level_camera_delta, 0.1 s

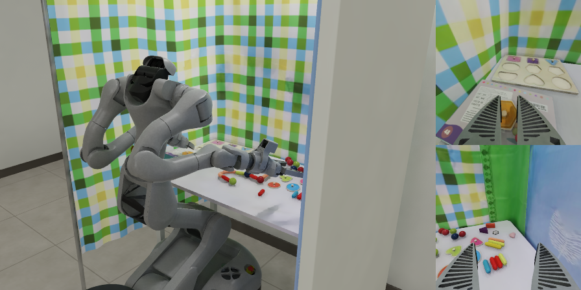R 310 649 1486, 81 35 47, 50 2 -87, 119. L -151 747 2012, 35 55 76, 91 0 -42, 33. Camera 825, 0 34 94, 100 0 0

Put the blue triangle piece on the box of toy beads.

R500500500 L558492527500507500502
